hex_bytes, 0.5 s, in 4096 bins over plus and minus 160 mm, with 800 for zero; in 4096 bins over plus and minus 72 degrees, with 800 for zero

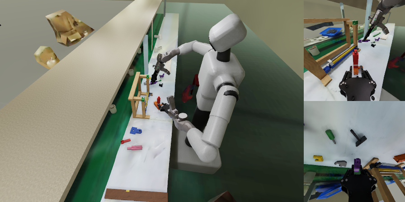R 3 847 1101, -37 91 -21, 26 -11 -96, 22. L 78 832 781, -49 27 83, 86 0 51, 31. Camera 906, 0 71 70, 100 0 0

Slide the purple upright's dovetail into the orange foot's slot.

83CA5477C74897CAC7FFF8008008008008008008D8
